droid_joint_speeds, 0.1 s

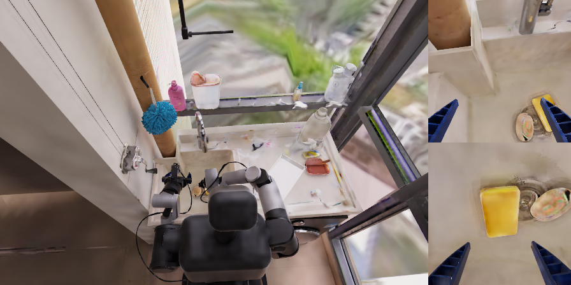R joints -89 -16 98 -73 120 -55 -7, 438 60 -67, 35 7 -93, -19 98 1, 77. L joints -3 8 7 -138 -165 -79 -85, 434 225 95, 80 -12 -59, -13 -99 2, 102. Camera -173 19 1293, 56 0 -83, -5 -100 -3

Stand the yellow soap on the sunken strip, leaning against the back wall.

[0.17, 0.00, -0.14, 0.05, 0.17, -0.09, -0.11, 0.25, 0.00, 0.00, 0.00, 0.00, 0.00, 0.00, 0.00, 0.00]
